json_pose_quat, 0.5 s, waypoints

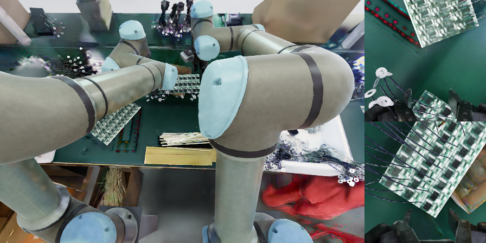R 667 -45 63, 0 -2 -100, 81 59 -2, 57. L 568 178 60, 0 -2 -100, 81 59 -2, 59. Camera 63 2 761, 44 3 -90, 3 -100 -2
{"right": {"position": [0.667, -0.045, 0.063], "rotation": [0.004, 0.454, 0.891, -0.012], "gripper": 0.057}, "left": {"position": [0.568, 0.178, 0.060], "rotation": [0.004, 0.454, 0.891, -0.011], "gripper": 0.059}}

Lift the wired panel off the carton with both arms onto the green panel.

{"right": {"position": [0.667, -0.044, 0.044], "rotation": [0.006, 0.457, 0.889, -0.011], "gripper": 0.058}, "left": {"position": [0.568, 0.177, 0.040], "rotation": [0.003, 0.453, 0.891, -0.011]}}
